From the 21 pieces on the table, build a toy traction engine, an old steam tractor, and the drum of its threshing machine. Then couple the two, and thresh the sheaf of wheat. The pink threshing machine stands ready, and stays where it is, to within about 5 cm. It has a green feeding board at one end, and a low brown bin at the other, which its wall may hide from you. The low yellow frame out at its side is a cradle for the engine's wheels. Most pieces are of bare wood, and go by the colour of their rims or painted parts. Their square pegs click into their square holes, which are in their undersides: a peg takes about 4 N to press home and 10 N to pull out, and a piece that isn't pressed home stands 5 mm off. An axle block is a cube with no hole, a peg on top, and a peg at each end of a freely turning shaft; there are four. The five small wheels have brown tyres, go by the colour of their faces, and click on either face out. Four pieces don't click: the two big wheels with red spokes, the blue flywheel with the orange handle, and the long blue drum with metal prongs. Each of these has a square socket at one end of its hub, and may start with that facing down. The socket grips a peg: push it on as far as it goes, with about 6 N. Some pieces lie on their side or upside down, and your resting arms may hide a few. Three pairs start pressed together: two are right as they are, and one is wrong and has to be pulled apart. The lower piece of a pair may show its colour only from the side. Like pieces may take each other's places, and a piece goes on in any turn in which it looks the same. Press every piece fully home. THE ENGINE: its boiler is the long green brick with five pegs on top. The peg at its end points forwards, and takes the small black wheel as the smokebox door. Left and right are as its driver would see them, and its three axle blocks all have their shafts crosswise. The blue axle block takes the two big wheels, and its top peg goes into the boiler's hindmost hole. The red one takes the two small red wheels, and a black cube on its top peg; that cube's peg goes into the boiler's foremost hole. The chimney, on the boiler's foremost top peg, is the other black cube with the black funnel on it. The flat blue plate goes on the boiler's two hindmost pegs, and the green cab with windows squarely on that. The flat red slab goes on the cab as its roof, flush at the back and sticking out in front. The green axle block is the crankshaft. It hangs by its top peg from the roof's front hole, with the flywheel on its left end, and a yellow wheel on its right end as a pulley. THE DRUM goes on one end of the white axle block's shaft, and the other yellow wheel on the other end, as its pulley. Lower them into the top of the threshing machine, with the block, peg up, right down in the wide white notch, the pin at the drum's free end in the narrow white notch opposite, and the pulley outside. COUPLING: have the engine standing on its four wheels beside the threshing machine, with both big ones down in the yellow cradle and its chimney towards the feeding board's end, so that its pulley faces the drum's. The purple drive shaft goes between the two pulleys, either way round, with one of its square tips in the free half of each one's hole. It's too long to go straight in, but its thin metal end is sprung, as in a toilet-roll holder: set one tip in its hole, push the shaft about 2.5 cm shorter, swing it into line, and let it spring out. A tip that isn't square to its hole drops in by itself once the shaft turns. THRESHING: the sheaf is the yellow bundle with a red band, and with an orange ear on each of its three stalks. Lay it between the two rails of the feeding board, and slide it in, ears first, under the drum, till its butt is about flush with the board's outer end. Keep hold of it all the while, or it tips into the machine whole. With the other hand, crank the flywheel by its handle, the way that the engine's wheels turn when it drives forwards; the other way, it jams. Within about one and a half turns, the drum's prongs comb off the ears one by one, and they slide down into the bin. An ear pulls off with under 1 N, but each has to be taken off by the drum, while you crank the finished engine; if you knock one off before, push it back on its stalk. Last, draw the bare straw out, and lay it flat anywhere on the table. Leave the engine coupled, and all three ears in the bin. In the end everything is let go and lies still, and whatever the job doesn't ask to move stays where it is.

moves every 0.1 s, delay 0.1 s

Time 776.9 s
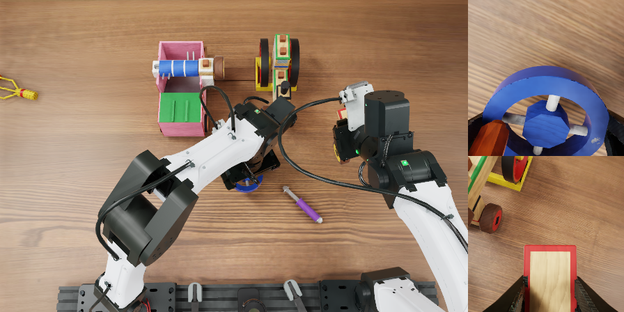C571 R553686333493574567595486527031 L503718314495600498590506542077

R483513500503487485490 L472464510505504495490
R484512499503487486490 L470469507504505496490
R483512498504487485490 L465475502503505497490
R482512498505486485490 L462480499503505498490
R483513497504487485490 L464483498503505498490
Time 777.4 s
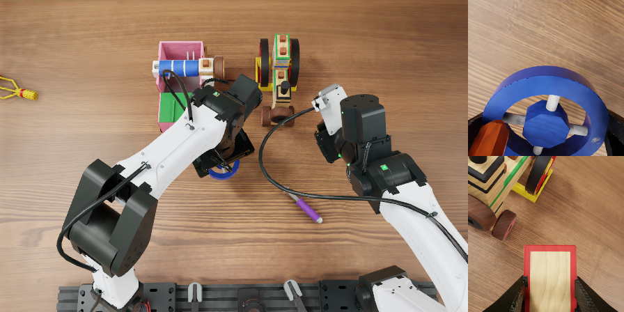C571 R545687335490570571587471541031 L489710318498600500590502543077

R484513496504488485490 L464486497503505498490
R482512495505488485490 L463490495504506498490
R483512495505488486490 L464492493503506498490
R483512494505488485490 L465495492504506498490
R482512493505488485490 L466498491504506498490
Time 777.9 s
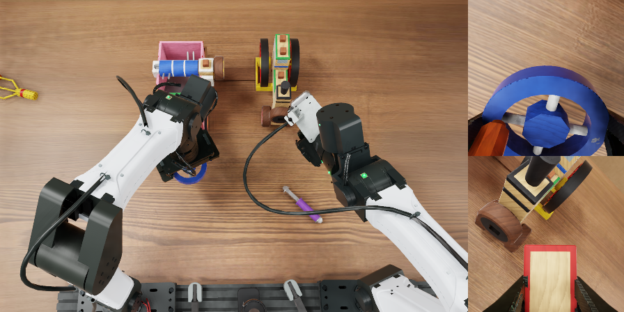C571 R536688335486565575574457551031 L472709315498600499590503544077

R482512493505488485490 L467500490504506498490
R479512491507487484490 L480497494503506499490
R475512490509485482490 L493493499503506499490
R473513486510484481490 L501491502504505498490
R473514484511484480490 L502491502504504498490
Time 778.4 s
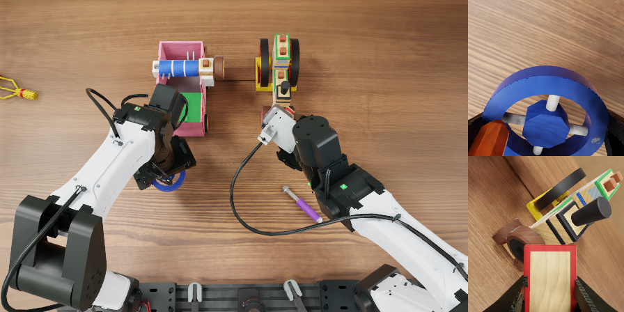C571 R525688334480558579557441557031 L462712311498600499591502542077

R474513482511484479490 L502491502504503498490
R475513481512485479490 L502491502504503498490
R476512479513485479490 L502493502503502498490
R477513476513486479490 L502496501
R478513474514486479490
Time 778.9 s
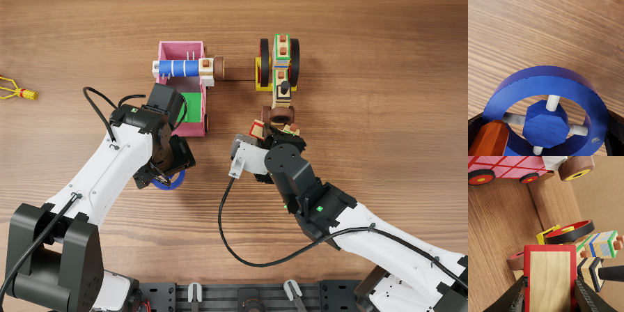C571 R511689328470548583531423556031 L462710312499600502592500539077

R479512472515487480490
R482512470515487480490
R484512468516488480490
R486511466517488480490
R487512464517488480490
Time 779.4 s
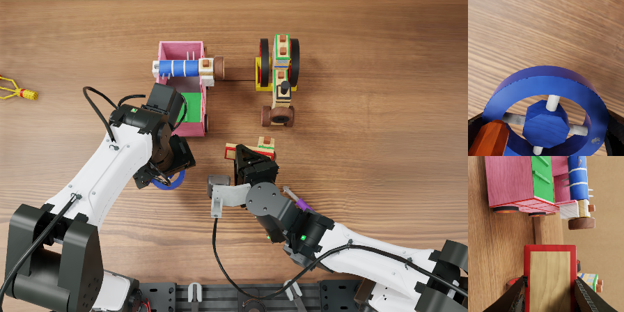C571 R498690317458536583507409542031 L462709312499600502592500539077

R492512465517490480490
R496511468515492482490
R500510473514494484490
R505508484510497488490
R507509486508498489490
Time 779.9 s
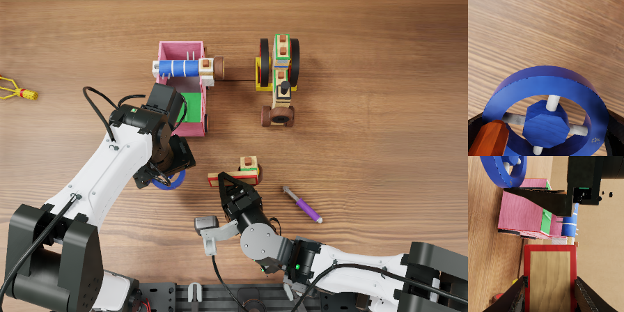C571 R491691305449526582488404523031 L462709312499600502592500539077

R506508485507498491490
R505508484507498492490
R506508486507499492490
R507508488506499492490
R507508489505499492490
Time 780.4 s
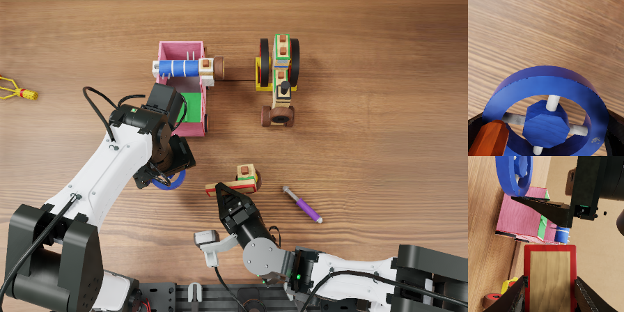C571 R490691300446523581481403515031 L462709312499600502592500539077

R506507489505499493490
R506507488505499494490
R506507491504499494490
R508508494503500494490
R508507496503501496490
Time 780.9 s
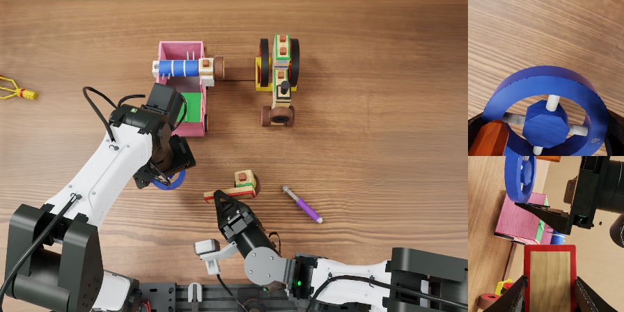C571 R489691297445521581477403510031 L462709312499600502592500539077

R507506496502501496490
R507507496501501496490
R507507497501501496490
R506505498501501497490
R504502499
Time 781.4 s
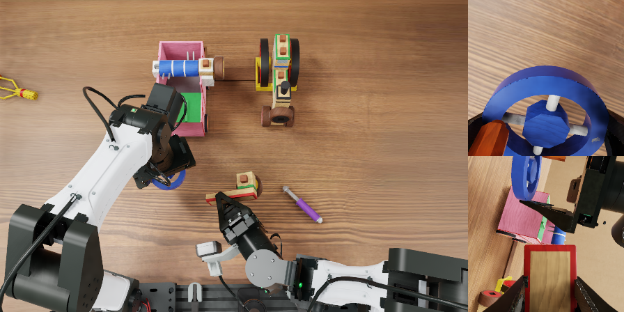C571 R490692296446521581475404509031 L462709312499600502592500539077

R502500499
hold
hold
hold
hold
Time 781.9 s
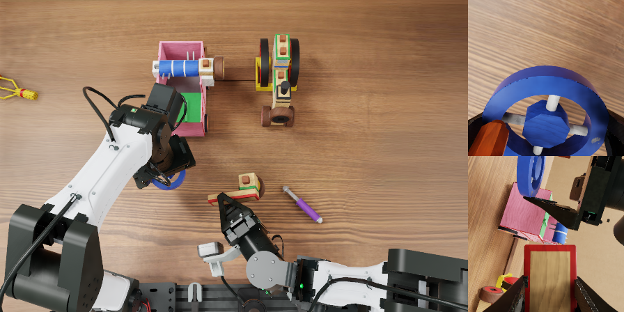C571 R491693296447522582474404508031 L462709312499600502592500539077

L506491500500508499490
L511482500500516498490
L516474502501523497490
L519472504503526496490
L521473502503528495490
L521474500503529495490
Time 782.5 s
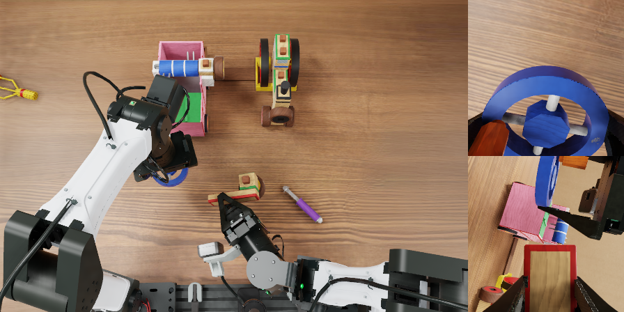C571 R491692296446521582474404508031 L465702312502600502597497523077

L521475499503530495490
L521475498503530495490
L520475497503530495490
L520475496503530495490
L520476495504530495490
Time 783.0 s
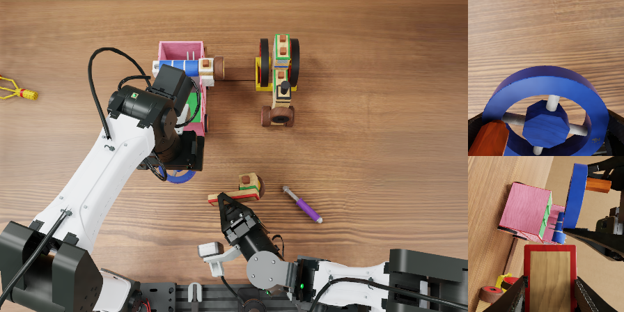C571 R491692296446521582474404508031 L470693311508600502599492490077

L520476494504530495490
L519477492504530495490
L519478492504530495490
L518479491504530495490
L518479490504530495490
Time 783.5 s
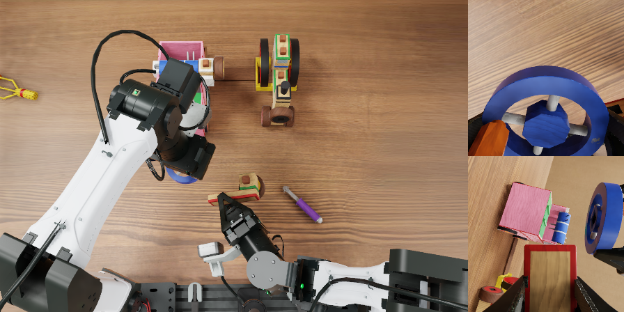C571 R491692296446521582474404508031 L475685308514599501590488458077

L518480489504530494490
L519480489505530494490
L519481488505529494490
L518482487505529494490
L517484487505529494490
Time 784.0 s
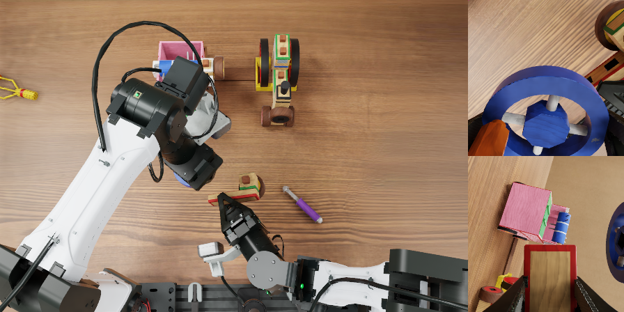C571 R491692296446521582474404508031 L480678304519598500571486431077

L517485487505530494490
L518487486505530494490
L519489485505530494490
L517497487504524495490
L514503491503517496490
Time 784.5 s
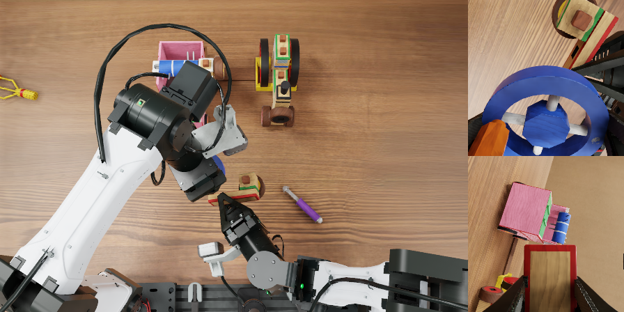C571 R491692296446521582474404508031 L484674300524597499544488411077

L511508492501512497490
L509512491499510498490
L508514490498509499490
L508513490498508499490
L508513490498507499490
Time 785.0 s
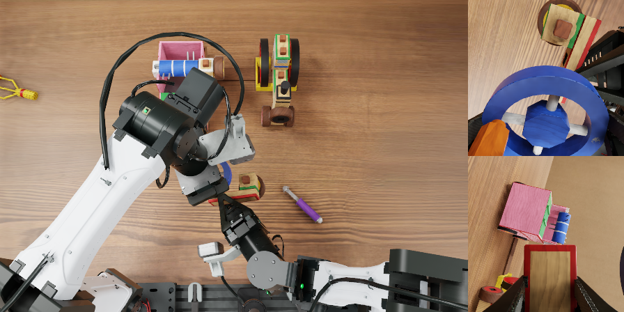C571 R491692296446521582474404508031 L487676299527596499534490406077

L508512491498507499490
L506509491498506499490
L505507492498505499490
L505506492497504499490
L505506492497504500490
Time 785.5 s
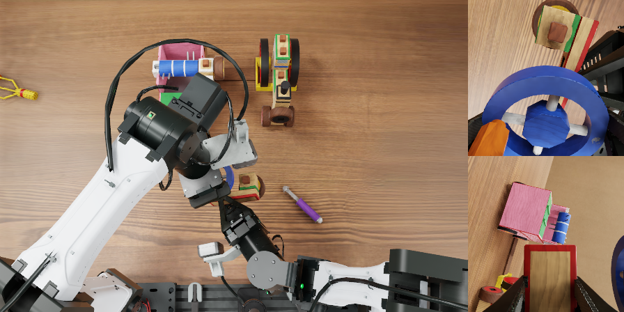C571 R491692296446521582474404508031 L488678299527596499531490405077

L504506493497504500490
L504506493497504500490
L503505494498503500490
L502504496
L501503498
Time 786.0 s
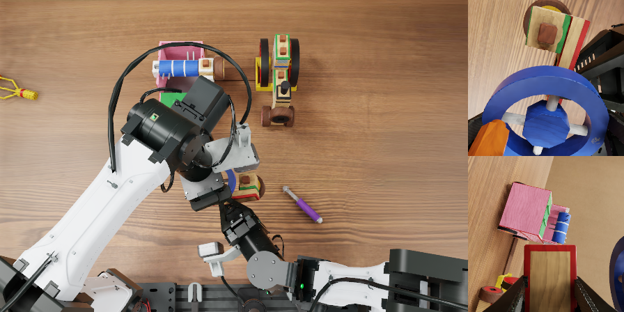C571 R491692296446521582474404508031 L489679297528596497528489405077

hold
hold
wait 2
L507501503
L513502505
L518502507
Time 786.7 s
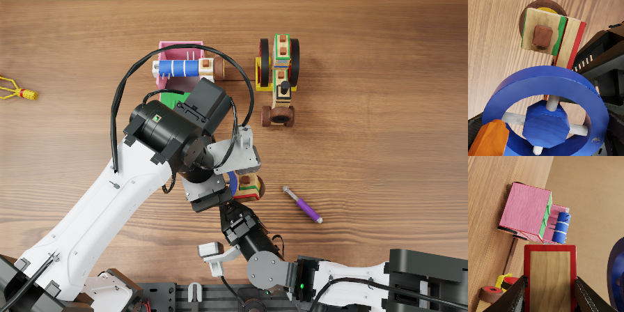C571 R491692296446521582474404508031 L490679297528596496526488404077

L519500509
L521495512501497499490
L520493513502497498490
L515493511502497499490
L513493510501497499490
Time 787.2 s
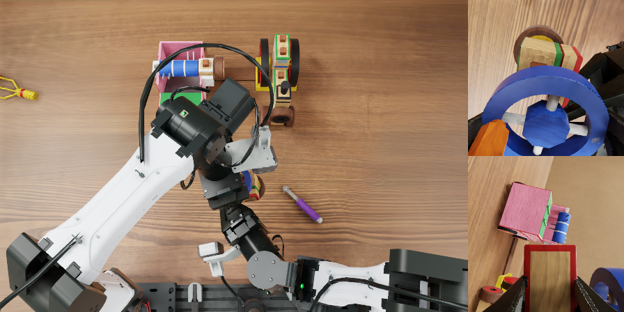C571 R491692296446521582474404508031 L497682298527596494525487404077

L513492510501497499490
L513492510501497499490
L512493509501497499490
L509494507501497499490
L506495506501497499490
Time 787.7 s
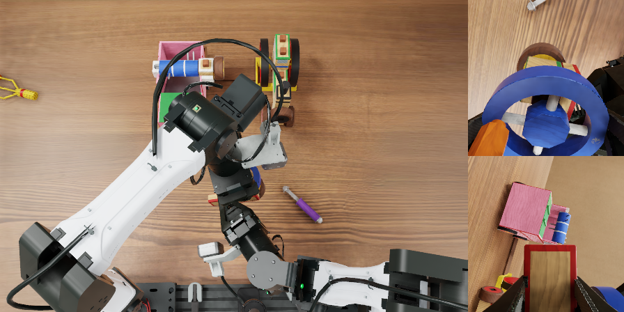C571 R491692296446521582474404508031 L500682299527596493525487404077

L505495506502497499490
L505496506502497499490
L504496506502498499490
L503497505
L503498505
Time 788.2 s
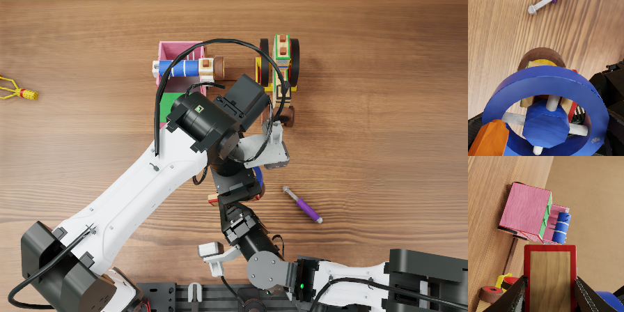C571 R491692296446521582474404508031 L501682300528596494525487404077

L502498504
L502499504
L502499503
L502500503
L501500503
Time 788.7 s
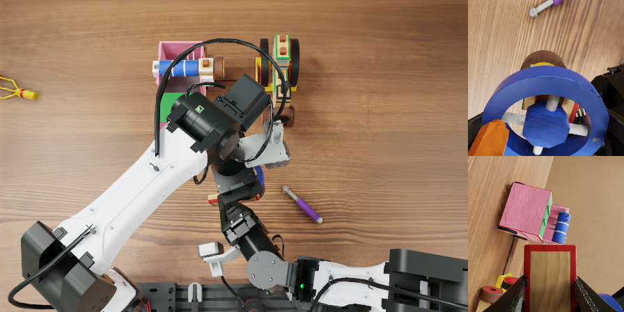C571 R491692296446521582474404508031 L502682300528596495525488404077

L500500503
L500501503
L500501503
L500501503
L500501502
L500501502
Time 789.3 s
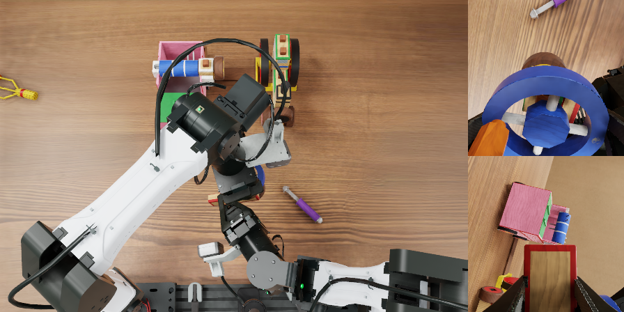C571 R491692296446521582474404508031 L502682300529596495526487404077

L500500502
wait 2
L500499502
L500499502
L500499501
hold
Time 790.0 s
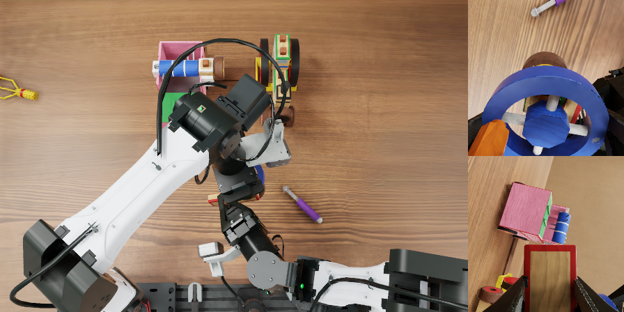C571 R491692296446521582474404508031 L502682300528596495527487404077

L500498501
hold
L501499500
L502500500
L502501500
hold
L500502499
L500503498
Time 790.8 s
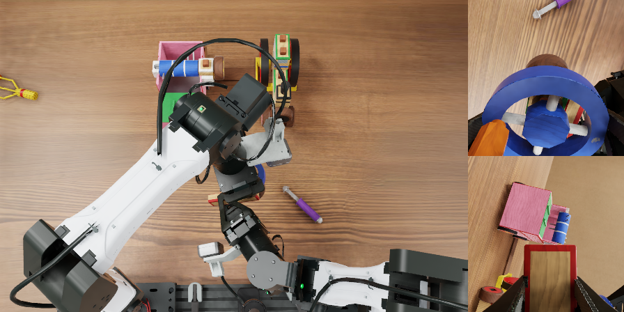C571 R491692296446521582474404508031 L503682301528596496527488404077

L500503498
L500504498
L499504497
L499504497
L499505497
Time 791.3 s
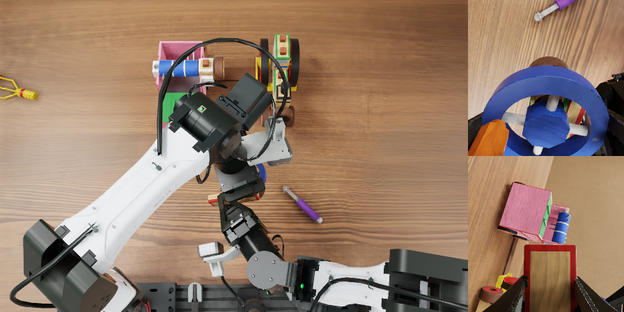C571 R491692296446522582474404508031 L503682301529596497527489404077

L499505497
L499505497
L498506497
L499506497
L499504498
L500503499
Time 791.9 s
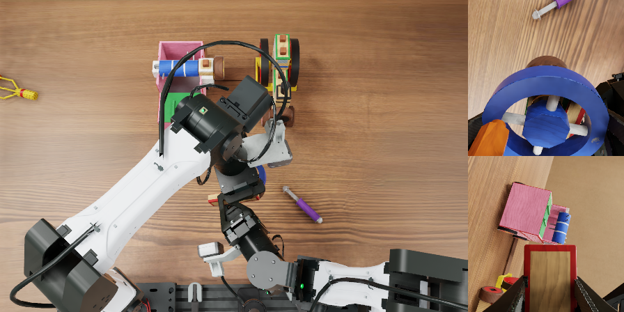C571 R491692296446522582474404508031 L503683301528596496527488404077

L500502499
L500503499
L500503499
L500503499
L500502499
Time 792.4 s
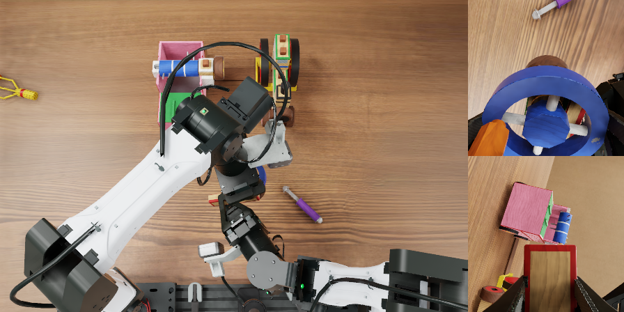C571 R491693296447522582474404509031 L503684301528596496527488404077

L500502499
L500502499
L500502499
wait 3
R499498500
hold
R499498500
hold
hold
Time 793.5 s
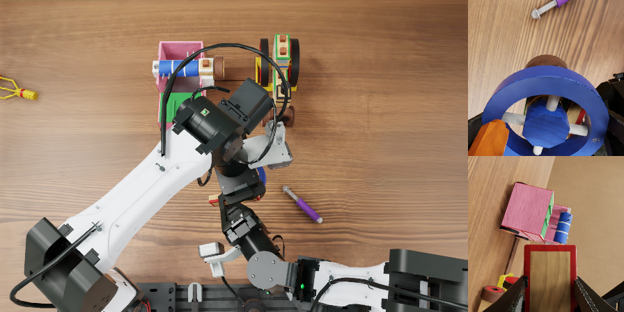C571 R492693296446522582473404508031 L503685300528596496527488404077

L500497500
L500498501
R497492501501500503490 L501504499498500501490
R494485501503499504490 L500511497497501502490
R492479501504499505490 L500515496496501503490
R489473501505499506490 L499519494495501504490
R490475501505499506490 L499518494495501504490
R491476502504499506490 L499517495495501504490
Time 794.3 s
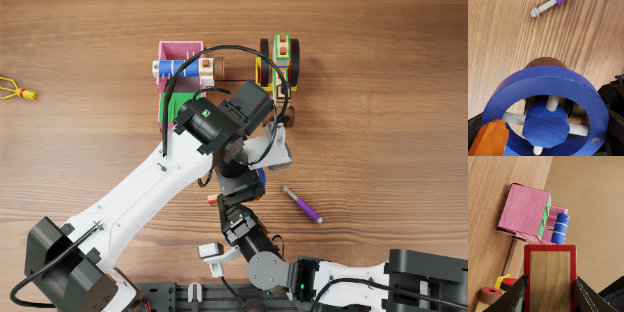C571 R491692296446521581474404508031 L503685300528596495527488404077

R491476502504499505490 L499517495495501504490
R491476501504499505490 L499517495495501504490
R491476501504499505490 L499517495495501504490
R492481501503499504490 L499513496496500503490
R494486501503500503490 L499510498497500502490
R496490501502500502490 L499508499
R497492501 L499506499498500501490
R497493501 L499506500
R498496501501500501490 L499504500499500501490
R500500501500500500490 L500503501499499500490
R501503501499501499490 L500502501
R501504501 L500502502
R501503501 L500502502
R501503501 L500502502
R501503501 L500502502
R501503501 L500502502
R501503501
R501503501
R501503501
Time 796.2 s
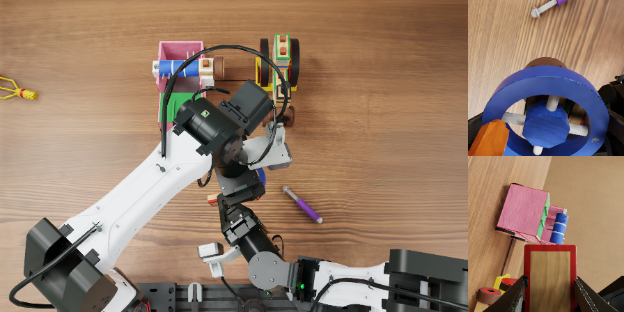C571 R491692296446521581474404507031 L503685300528596496527488404077

R501502501
hold
hold
hold
hold
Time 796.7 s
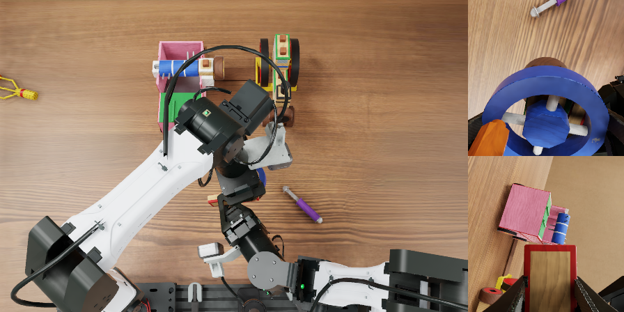C571 R491692296446521581474404508031 L503686300527596495527487405077

L500499500501500500515
L500499500501500500515
L500499500501500500513
R504506500 L499497499
R504507500 L499496499
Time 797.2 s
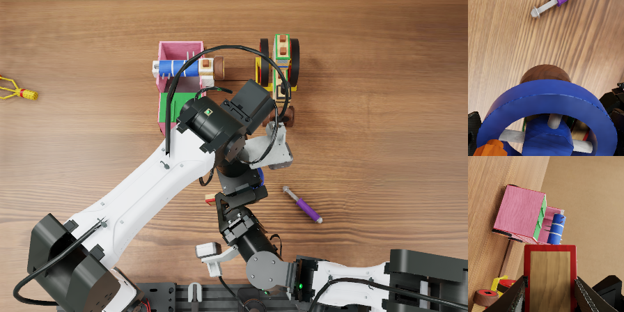C571 R490691296445520581475403507031 L503686301527596495527487405091

R504507500 L499497499
R504507500 L497492500
R504506500 L495488500500500500500
R504506500 L496483501
R504506499 L496480502
R503506499 L497481504502500498500
R503506500 L497481506503501497500
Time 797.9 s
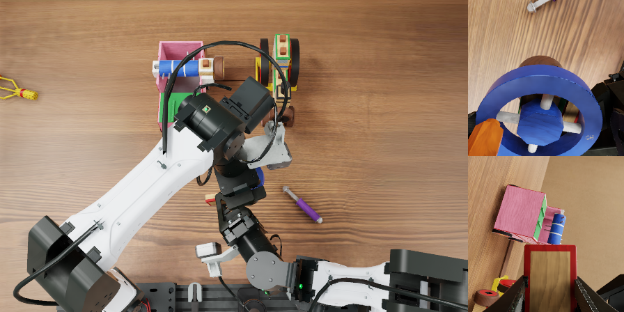C571 R490691296446520581475403507031 L502683299526596493528486405091

R502505500 L497479506503501497500
R501503500 L497477506503501497500
L497473506503501497500
L496471506503501497500
L504477520505499493500
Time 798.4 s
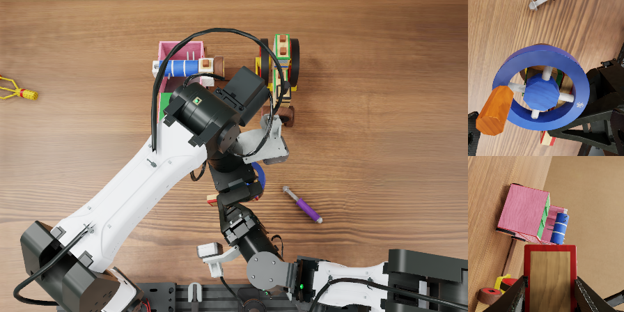C571 R491692296446521582475404508031 L500676300526596493528486405091

L512484534507496488500
L513491533506496489500
L514497534505495489500
L516498537506495487500
L516500539506494486500
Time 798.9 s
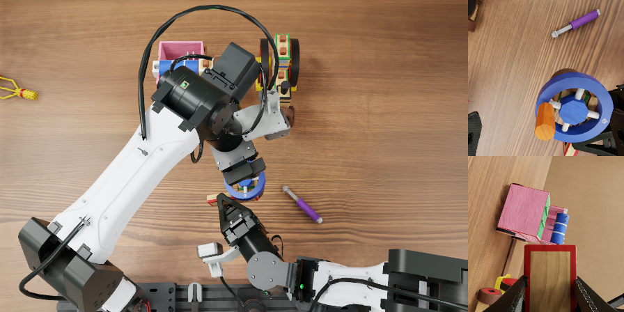C571 R491692296446521582475404508031 L504673311537593503532491406091

L514503538504494486500
L512506538503493486500
L509511534502494488500
L506513534501494488500
L506513535502494487500
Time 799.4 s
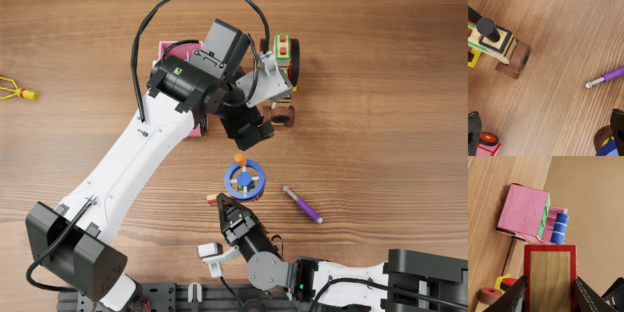C571 R491692296446521582475404508031 L511672330554582519539496408091

L504512532502495487500
L501513532502495487500
L499512535503496486500
L498512529502496488500
L495513526502497489500
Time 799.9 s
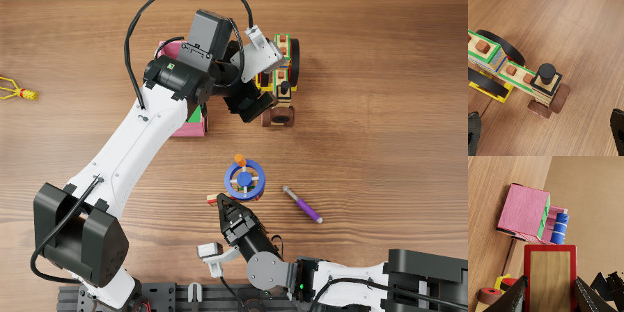C571 R491692296446521582475404508031 L513673347567567533545500411091

L495511524503498489500
L494511524502498489500
L494513516500498492500
L494513511499499494500
L494511510500500494500
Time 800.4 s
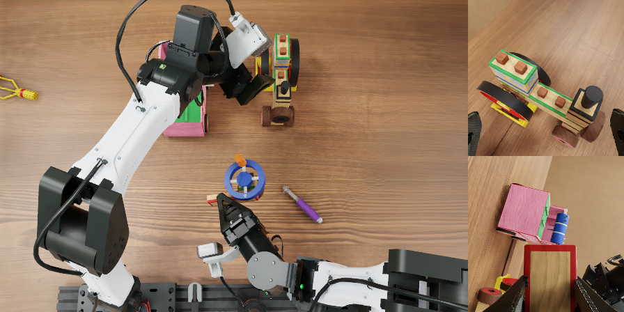C571 R491692296446521581474404508031 L512673358573553542549501413091

L493510511501499494500
L492511509500499495500
L493512506499500496500
L494511507499500496500
L494511507500500496500
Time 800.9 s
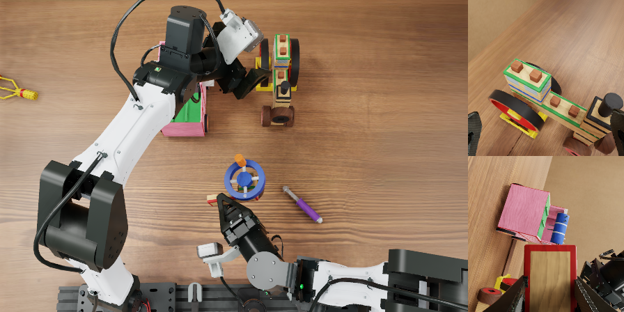C571 R491692296446521581474404508031 L510673363577546546550503413091

L494512507500499496500
L495512504498500498500
L496512502497500499500
L496510501497500499500
L496509501
